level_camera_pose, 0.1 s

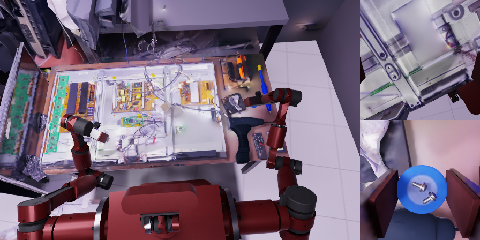R 398 1170 612, -5 94 34, 99 1 13, 39. L -421 1106 405, 8 98 16, 90 0 -43, 91. Camera 1244, -1 92 40, 100 1 0
R600792403495594534599501513039 L395776351508598516590500457091

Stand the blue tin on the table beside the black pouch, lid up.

R605797405497594535600500508027 L395776351508598516590500457092
